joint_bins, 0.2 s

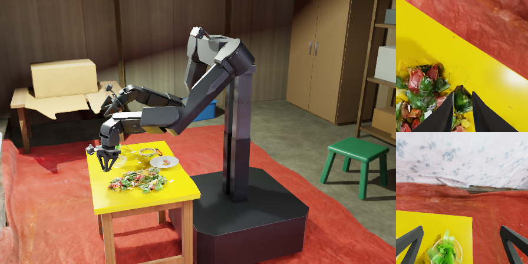R joints -11 10 0 -104 -3 2 57, 613 -260 222, 85 -6 -53, 1 -99 13, 99. L joints 49 -2 -57 49 58 66 -58, 669 94 71, 19 10 -98, 48 -88 1, 23. Torso joints 164. Base. Camera 836 1691 807, -33 -88 -34, -94 35 0

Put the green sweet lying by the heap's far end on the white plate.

128 128 128 128 128 128 128 253 120 119 117 166 123 141 118 47 128 128 128 128
